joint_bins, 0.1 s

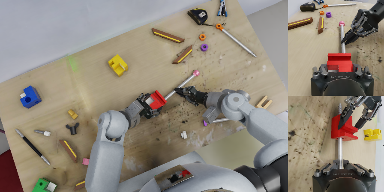R joints -94 49 15 103 -55 9 -20, 353 -206 27, 60 43 -68, 67 19 72, 13. L joints 69 -78 1 -93 23 30 49, 349 -111 38, 19 -68 -71, -96 -27 0, 66. Camera 145 41 1239, 20 -9 -98, -42 -91 0

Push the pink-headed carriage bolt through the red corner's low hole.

128 130 126 130 126 125 127 0 128 128 128 128 128 128 128 63
